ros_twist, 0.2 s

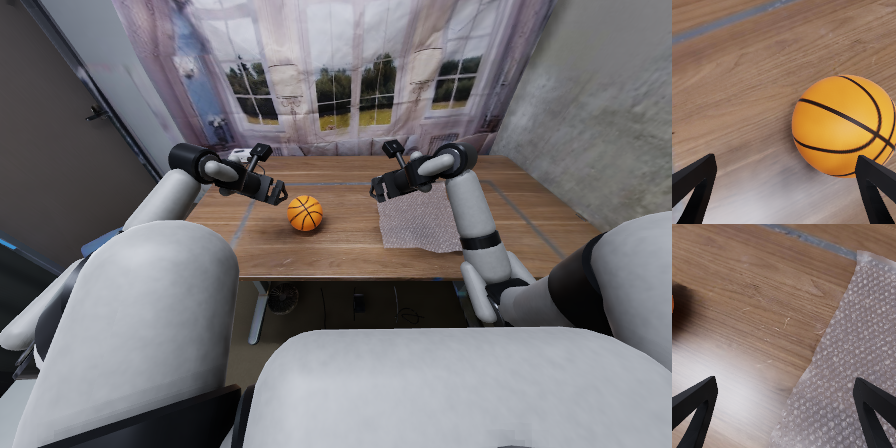R 562 -94 168, 63 29 -72, 42 -91 1, 89. L 559 245 162, 62 -30 -73, -43 -90 1, 89. Base. Camera 66 60 523, 70 -1 -71, -1 -100 0

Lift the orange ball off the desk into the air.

right_twist: {linear: {x: 0.000, y: 0.000, z: 0.000}, angular: {x: 0.00, y: 0.00, z: 0.00}}
right_gripper: {position: 0.089}
left_twist: {linear: {x: 0.000, y: 0.000, z: 0.000}, angular: {x: 0.00, y: 0.00, z: 0.00}}
left_gripper: {position: 0.089}
cmd_vel: {linear: {x: 0.050, y: 0.010}, angular: {z: 0.00}}
